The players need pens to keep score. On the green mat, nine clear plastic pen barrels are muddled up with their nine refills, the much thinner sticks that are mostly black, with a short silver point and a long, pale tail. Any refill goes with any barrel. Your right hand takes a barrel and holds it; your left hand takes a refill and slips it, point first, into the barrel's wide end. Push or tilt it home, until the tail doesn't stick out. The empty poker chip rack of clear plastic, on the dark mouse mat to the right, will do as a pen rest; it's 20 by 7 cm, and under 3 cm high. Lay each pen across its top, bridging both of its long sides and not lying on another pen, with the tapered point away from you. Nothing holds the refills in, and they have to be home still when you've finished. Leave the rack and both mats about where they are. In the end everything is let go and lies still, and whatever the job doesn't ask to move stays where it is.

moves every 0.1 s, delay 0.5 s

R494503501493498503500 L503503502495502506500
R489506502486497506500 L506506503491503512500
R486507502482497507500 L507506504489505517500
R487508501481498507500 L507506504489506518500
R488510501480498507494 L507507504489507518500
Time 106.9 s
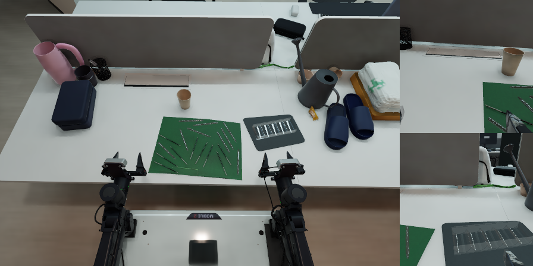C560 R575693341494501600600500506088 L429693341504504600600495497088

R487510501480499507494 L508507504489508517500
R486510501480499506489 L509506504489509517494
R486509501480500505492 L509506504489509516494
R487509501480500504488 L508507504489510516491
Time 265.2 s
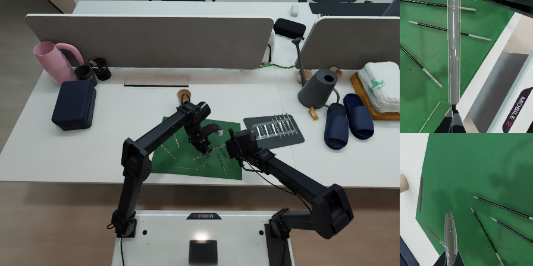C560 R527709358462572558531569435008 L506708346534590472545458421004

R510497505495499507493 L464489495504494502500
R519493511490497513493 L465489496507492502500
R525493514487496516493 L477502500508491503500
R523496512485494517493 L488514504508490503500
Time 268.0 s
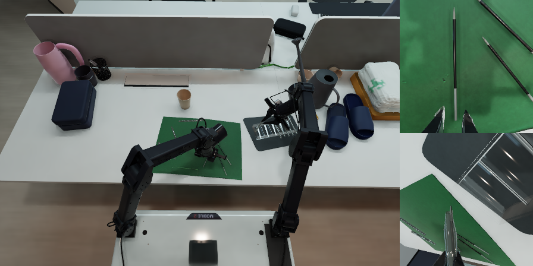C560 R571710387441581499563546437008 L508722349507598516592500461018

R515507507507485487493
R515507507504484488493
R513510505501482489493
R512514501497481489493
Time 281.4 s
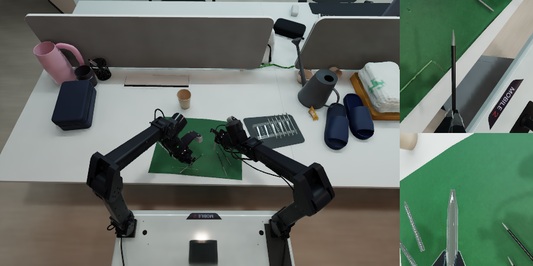C560 R517712367458571556574563477009 L491708335546586477558451435002

R506490499509523506492 L504503505501500504499
R507491499509522505492 L503503505500499503499
R507492499509522505492 L503503505500499503499
R507494500508519504492 L503504505
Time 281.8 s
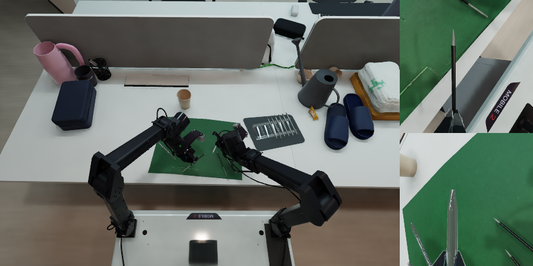C560 R520711364469565570563568464009 L493706336546586478557452434002

R507495499507517503493 L503504505
R505495501505511502493 L501503504
R503494502503505501493 L499503502
R502494502 L498503501
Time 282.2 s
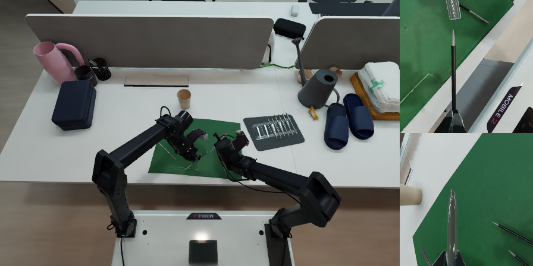C560 R521709363486557581550575456009 L496706337545587478558453433002

R501495502 L498503501
R501495502 L498504501
R501495502 L498503501
R501495502 L498503501
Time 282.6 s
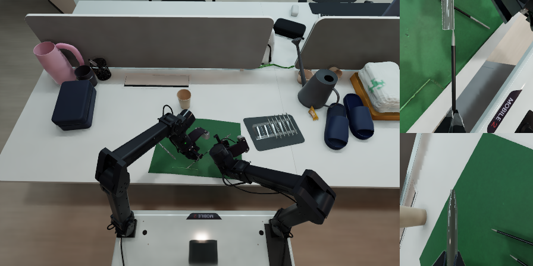C560 R523709362498552585541578453009 L497706339544587479558454433002

R501496501
R501498501
R500499500
hold
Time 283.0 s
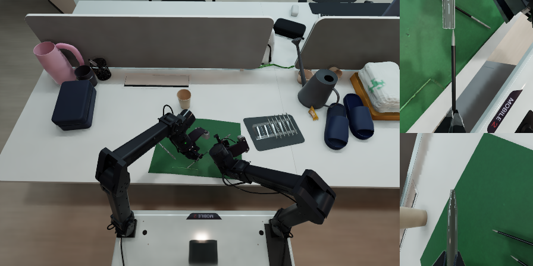C560 R523709362499552585540578453009 L497707339544587479559454433002

hold
hold
L501500501
L503500502
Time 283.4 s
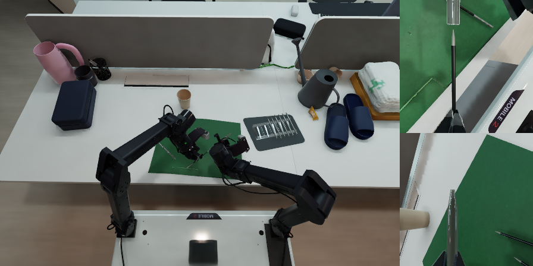C560 R523708362499551586540579453009 L497707339543588479559455433002

L504501503
L504500503
L504500502
L503500501
L503500501
L503500501
L504500502
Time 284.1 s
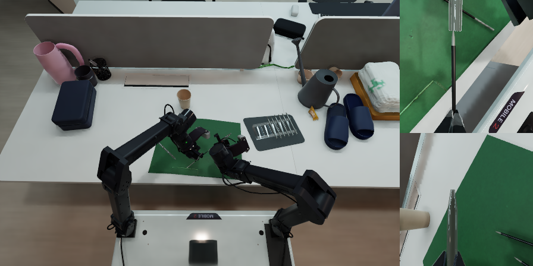C560 R523708362499551586540579453009 L498708340543588479559455434002

L505500503
L504500503
L502500501
hold
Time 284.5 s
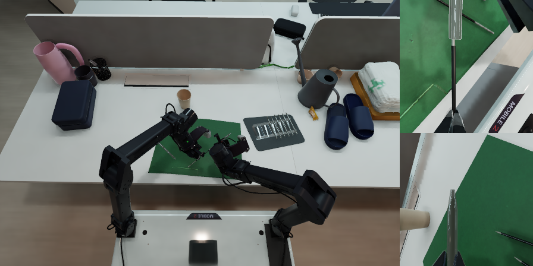C560 R523708362499551586540579453009 L499708341543588479559455434002

hold
L507500504
L513500510
L517500514
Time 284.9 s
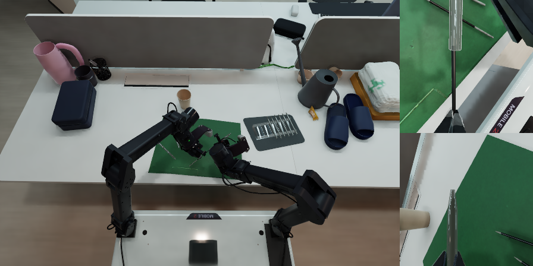C560 R523708362499551586540579453009 L500708342543588479559455433002

L517500514
L513500511
L509500507
L505500503500500500514
L502500502500500500512
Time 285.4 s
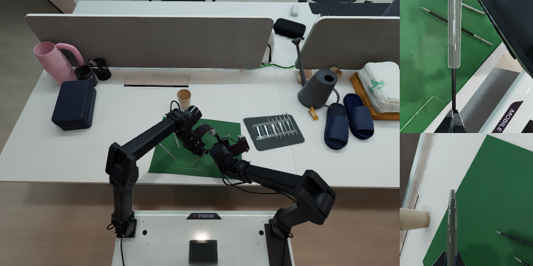C560 R523708362499551586540579453009 L503708345543588479559455433002

L497493502500500500508
L492487502
R509497506493499505493 L481485496501498501500
R518493511487498510493 L471486490502495502500
